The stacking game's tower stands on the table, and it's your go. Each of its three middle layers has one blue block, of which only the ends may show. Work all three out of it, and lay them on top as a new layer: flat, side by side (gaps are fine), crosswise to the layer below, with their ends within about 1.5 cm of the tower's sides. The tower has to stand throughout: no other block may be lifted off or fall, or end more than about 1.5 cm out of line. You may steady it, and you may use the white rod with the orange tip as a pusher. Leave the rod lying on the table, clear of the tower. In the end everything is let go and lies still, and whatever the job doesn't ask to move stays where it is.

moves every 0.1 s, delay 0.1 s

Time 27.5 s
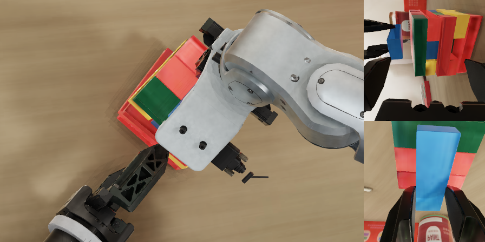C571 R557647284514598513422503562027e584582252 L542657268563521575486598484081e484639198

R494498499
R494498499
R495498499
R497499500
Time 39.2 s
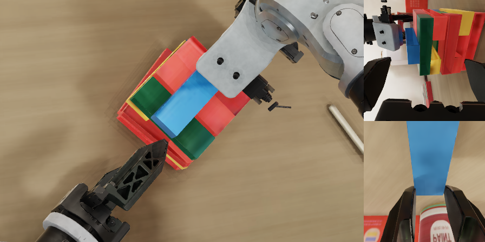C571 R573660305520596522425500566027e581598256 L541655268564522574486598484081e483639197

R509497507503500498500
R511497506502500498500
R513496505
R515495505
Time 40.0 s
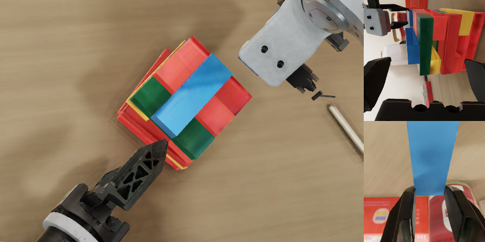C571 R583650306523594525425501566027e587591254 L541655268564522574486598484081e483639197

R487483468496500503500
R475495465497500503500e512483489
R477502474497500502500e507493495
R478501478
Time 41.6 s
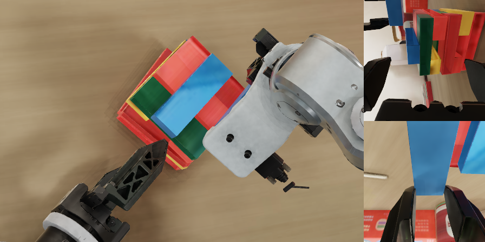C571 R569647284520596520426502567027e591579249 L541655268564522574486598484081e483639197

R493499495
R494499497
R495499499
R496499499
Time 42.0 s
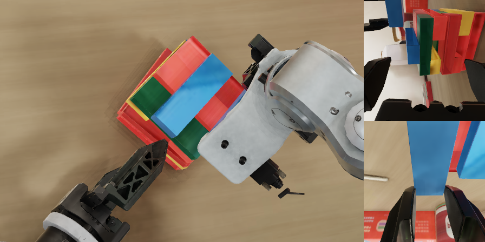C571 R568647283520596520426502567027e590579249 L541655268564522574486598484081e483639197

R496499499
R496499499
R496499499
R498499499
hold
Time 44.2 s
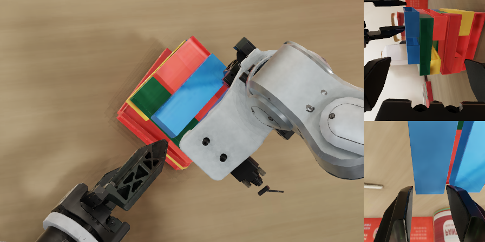C571 R566651283519596519427501568033e588581251 L541655268564522574486598484081e483639198

R500492500
R500481500 L499496504494504505500
R499472501 L498492508488507510500
R501481499505497507504 L499486510485509511495
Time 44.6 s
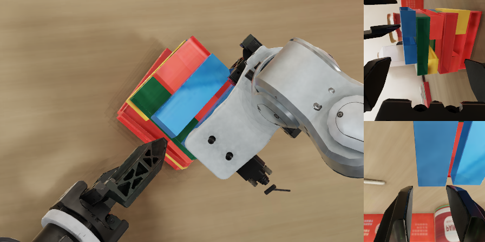C571 R566646284521596520427502568033e590580249 L541655269565530569478595479081e481639202

R504495497509495513500 L498487509484509511495
R505504494512493516508 L497489509483508512494
R505507496514493516506 L496490508482508513495e498507549
R504507496514493516508e536512483 L496490507482508513494e502505552
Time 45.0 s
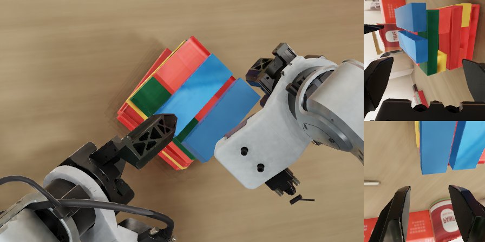C571 R569645283502595532427480565041e600579243 L540651272566553554460585465074e477640218

R503507496513493517506e534515482 L495492507481509513495
R499505497514493518509 L494493507481509514494
R496503498514492518506 L493494508480508514500
R497506495513493518508 L494493508481507513495
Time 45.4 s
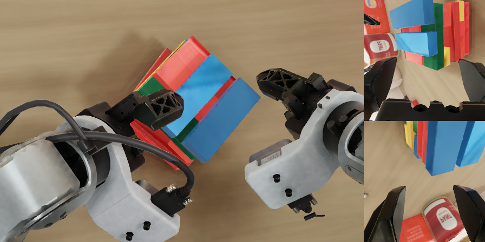C571 R571648282480587546432454557051e611583236 L539647275561572533442569456067e478638237

R497505496513493518506 L494494508481507513500e501468544
R496505496512493518509 L495493509481507514495e502464540
R495505496512493518506 L495493509480507514500
R495505495512493519508 L498492510480506513495
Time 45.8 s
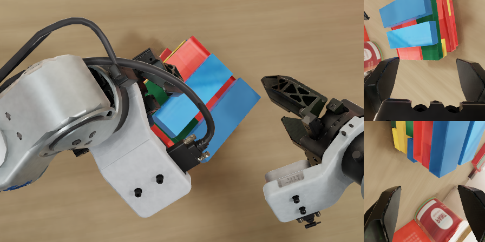C571 R571650281459572556443432546061e618589230 L538643278549586511427548451061e480627252

R496504496512494519506 L496493511480506514500
R496503496512494519509 L496492513481505515495
R496503497512494520506 L498493514480504515500
R497504497512495520508 L501496520481499515494
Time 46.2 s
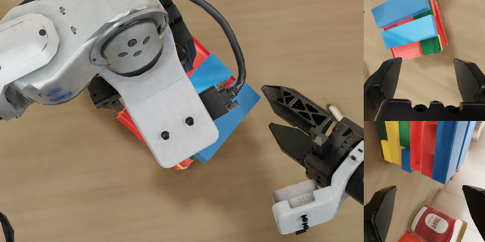C571 R571652280442552563459415533070e620595228 L538640282532594489416523451056e486611262

R498504496511495520506 L503499524481495516500
R498503496511495518509e502523501 L507505526488489512495
R498502497509496515506e501521501 L507507527496484508500
R497499499509496513500 L509506524501483504500
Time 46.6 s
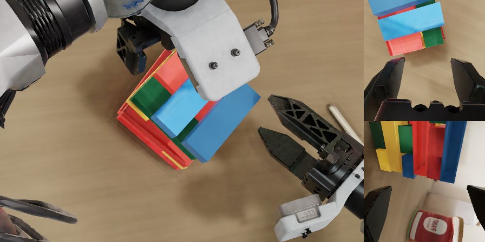C571 R572656279431531566478405521080e621601228 L540644289516595474418498443049e497599268

R497495500507497509500 L509497519504489501500e515489502
R498497499503498504500 L508493518505491501500e513487501
R497497499 L509493516504492500500
R497498498 L510495515504491499500
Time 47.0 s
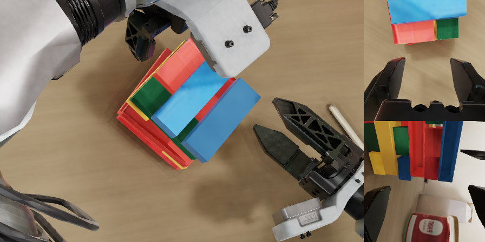C571 R572655279428523566484403515080e621605229 L542646293513596477424495435049e502599270

R497498499 L509492515505492498500
R497498499 L508491513505493498500
R497499499 L509491512504494498500
R498499499 L508490512504495499500e510489499
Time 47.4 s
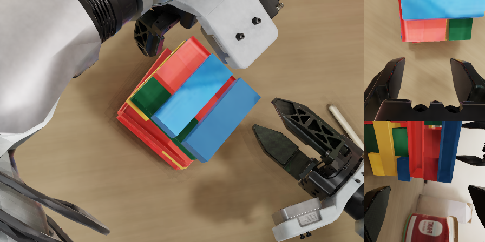C571 R571655279428522565484402515080e621605229 L544648295514597479429495429049e505599270

L508490512505495499500e510488499
L507490512504495498500
L506491509504496498500
L506488508504497497500
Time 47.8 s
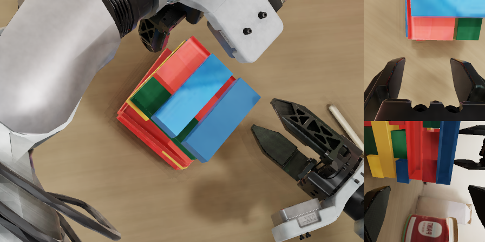C571 R571655279427522565484402515080e621605229 L545649297513597481432495427049e507598270

L505488507503498497500
L506487507503499497500
L506487507503499497500
L506487506503499497500
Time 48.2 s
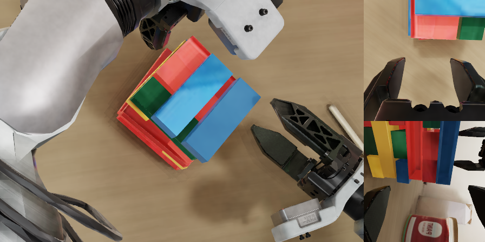C571 R571655279427522565484402515080e621605229 L545649298513598482433495426049e507597270

L505489505503500497500
L503493503
L501497501
L500498501
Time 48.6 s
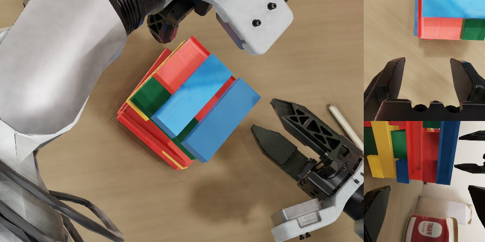C571 R571655279427522565484402515080e620605229 L546646299515598484433498426049e508597270

hold
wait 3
R496500505
R493499509500498500500
R491498514500497500500
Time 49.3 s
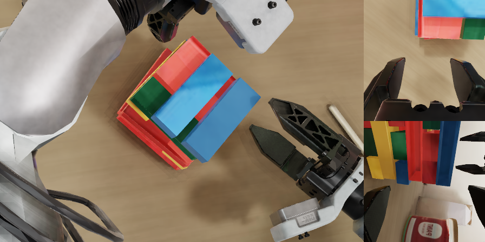C571 R569655279426522564484402515080e620605230 L546646299515598484433499426049e507596270

R491498515
R492499513
R493499511
R493499510
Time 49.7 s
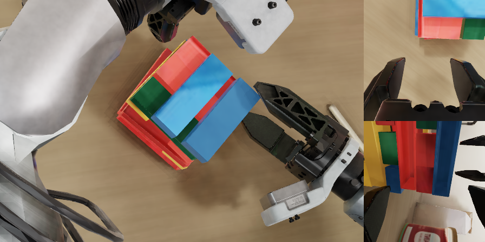C571 R566654283425522562483403514080e618606233 L546646299515598484433499426049e508596270

R492499511 Le503494499
R491500512 Le503493499
R491499513
R491499513 L499503499
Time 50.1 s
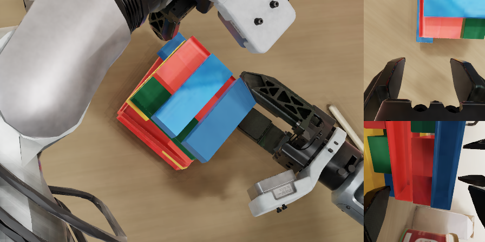C571 R562655286424523561483403515080e616607236 L546645299515598485433499426049e508595270

R491499513
R496499509
R501498505
R509497498 L499509501505499505500
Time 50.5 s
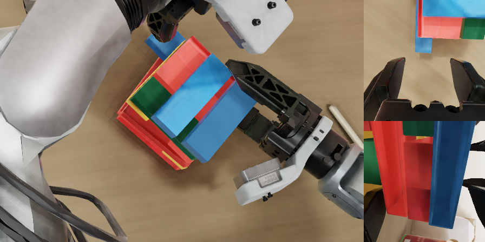C571 R560655288424523561483403515080e616607237 L546646298515598484433498426049e508595270

R514497492 L498516503510499511500
R516498487 L496526503513500515500
R514500484 L495529503513500515500
R509501489 L495520503509499510500
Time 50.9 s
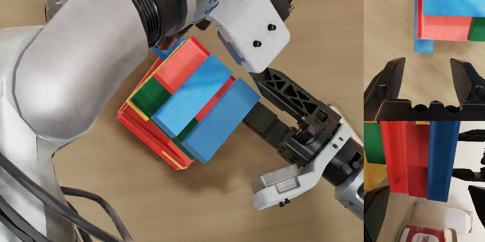C571 R566654285426522564483402514080e618606234 L546654299503600496433499425049e510595270

R509502489499498501500 L496517502505499506500
R510502489 L498517501502499503500
R512503489 L499518500
R510502491 L499514501
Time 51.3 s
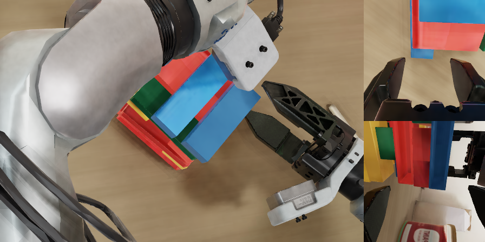C571 R569653282425521562484402514080e619605231 L546660298498600499434498425049e513597270

R507502492 L499510502
R506502493e504502492 L499508502
R503503495e503503494 L499507502
R501501498 L498507502
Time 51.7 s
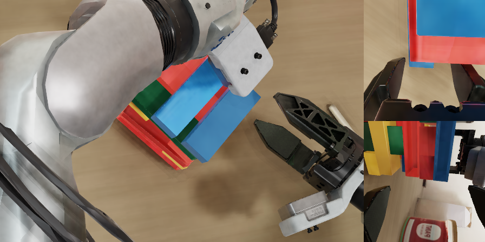C571 R572654279425522562484402515080e620604229 L546663298498600499434498425049e513599271

L498507502
L498507501
L499506501
L499503502
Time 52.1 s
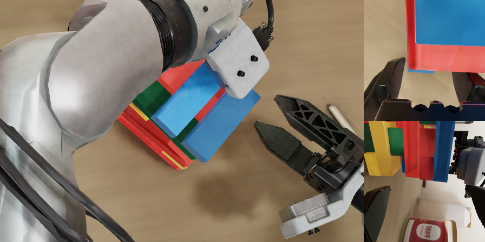C571 R572654280424522562484402515080e621605229 L546665298498600499434498425049e514600271

L498502502
L497501502
L498501501
L498501501
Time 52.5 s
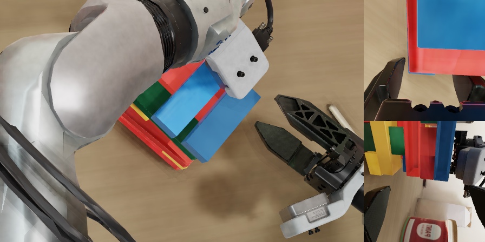C571 R572654280425522562484402515080e621605229 L546665298498600500434498425049e514600271

L498501501
hold
hold
hold
